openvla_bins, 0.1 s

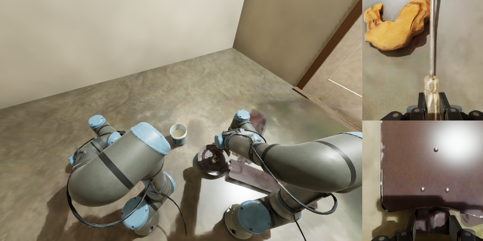R 333 169 1016, 2 63 77, 72 53 -45, 46. L -413 195 951, 3 62 78, 3 78 -63, 21. Camera 944, -2 -63 -78

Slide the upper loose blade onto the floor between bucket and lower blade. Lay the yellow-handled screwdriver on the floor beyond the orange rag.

126 126 129 128 126 126 16 128 124 131 128 128 128 0
